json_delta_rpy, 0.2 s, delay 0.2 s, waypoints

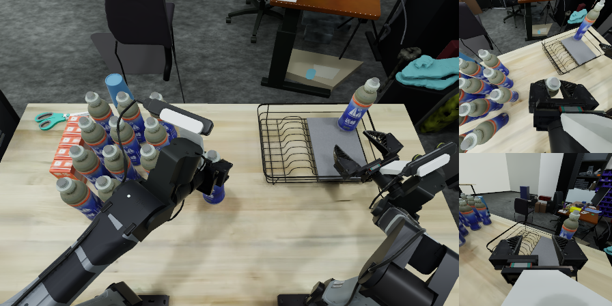R 403 -363 221, 90 43 -3, 43 -90 8, 92. L 323 23 274, 72 -38 -59, -46 -89 2, 38. Camera -2 -5 848, 50 -2 -86, -1 -100 1

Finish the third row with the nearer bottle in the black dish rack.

{"right": {"position": {"x": 43.7, "y": -83.0, "z": -32.1}, "rotation": {"roll": 3.2, "pitch": 3.6, "yaw": 1.3}}, "left": {"position": {"x": -22.1, "y": 103.4, "z": -12.6}, "rotation": {"roll": -2.1, "pitch": -4.9, "yaw": 17.1}, "grip": 0.00}}
